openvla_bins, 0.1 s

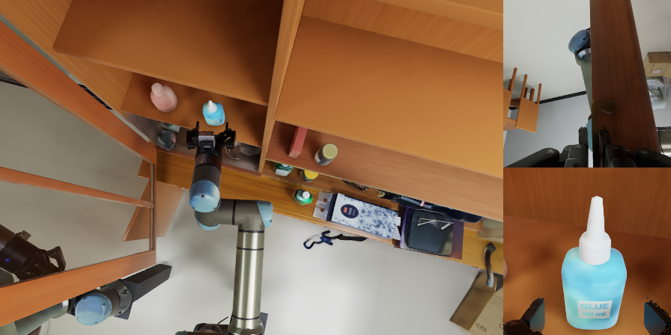R -124 -139 1007, -1 -72 69, 100 0 0, 87. L -482 302 812, 63 66 42, 67 -73 14, 12. Camera 1919, 0 -18 -98

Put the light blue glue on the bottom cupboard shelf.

128 121 130 128 128 128 255 128 128 128 128 128 128 34
